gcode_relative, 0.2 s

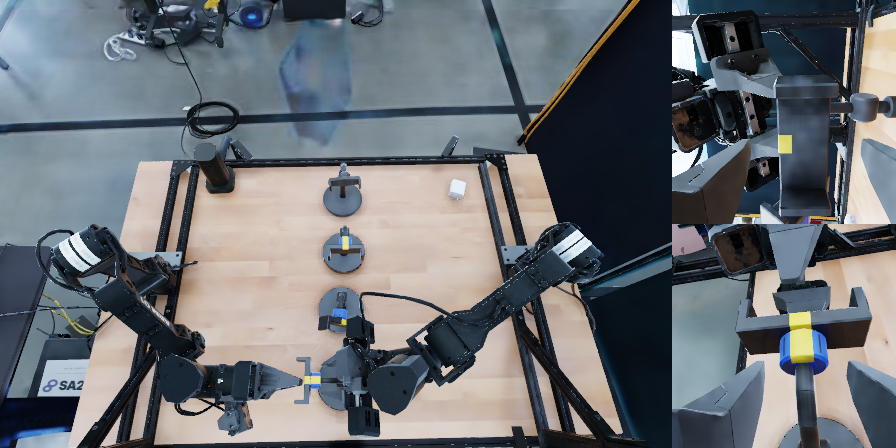R -239 34 216, -8 82 -57, 99 -2 -17, 43. L -242 97 205, -2 -100 0, 0 0 -100, 59. Camera -261 18 923, 42 0 -91, -2 -100 0

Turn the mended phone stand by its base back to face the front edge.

T1 G91 G1 X0.3 Y-17.8 Z5.1 A0.1 B-0.1 C0.0 S43.6
T2 G91 G1 X1.2 Y16.1 Z-6.5 A1.2 B3.0 C0.7 S60.2
